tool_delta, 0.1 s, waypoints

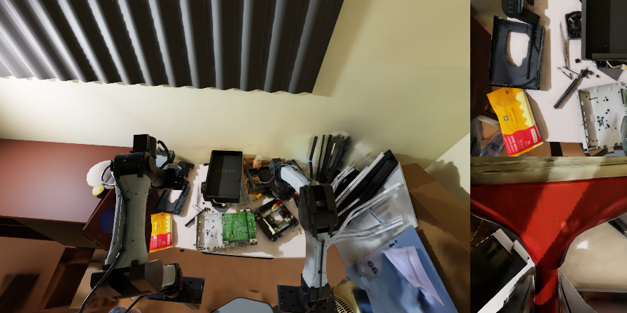R 263 823 486, 27 96 1, 68 -18 -71, 17. L -230 562 395, 5 90 43, 100 -3 -6, 98. Camera 853, 2 73 69, 100 -2 0

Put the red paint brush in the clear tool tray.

R504501493501498503483 L500500500
